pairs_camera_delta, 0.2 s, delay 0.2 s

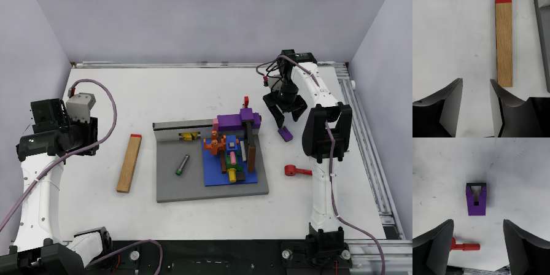R 280 -59 1069, 0 51 86, 89 -39 23, 61. L -330 18 870, 9 -16 98, 99 14 -6, 35. Camera 954, 0 -52 -86

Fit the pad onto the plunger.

R: position x=+0 y=+5 z=-1 rotation rx=-1.4 ry=+0.2 rz=+0.0 grip=+1 | L: position x=+1 y=+1 z=-1 rotation rx=-0.1 ry=+0.5 rz=+0.0 grip=+1
